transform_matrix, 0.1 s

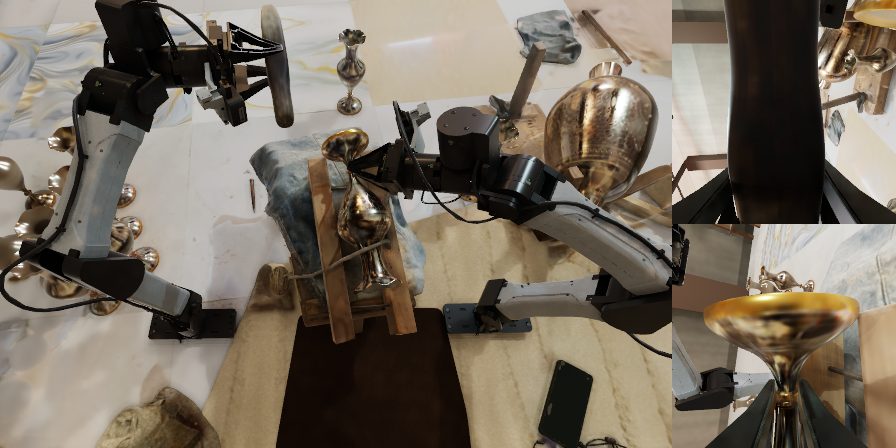R 167 -33 398, 35 87 -34, 19 -42 -89, 15. L 278 96 517, 17 -98 -10, -3 9 -100, 43. Camera -197 7 886, 47 0 -88, -2 -100 -1
right matrix: 0.916 0.189 0.353 0.167 -0.249 -0.421 0.872 -0.033 0.313 -0.887 -0.338 0.398; gripper: 0.015
left matrix: -0.985 -0.032 0.169 0.278 -0.171 0.091 -0.981 0.096 0.016 -0.995 -0.095 0.517; gripper: 0.043

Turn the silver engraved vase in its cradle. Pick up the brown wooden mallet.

right matrix: 0.920 0.179 0.348 0.168 -0.248 -0.422 0.872 -0.033 0.303 -0.889 -0.344 0.397; gripper: 0.000
left gripper: 0.000
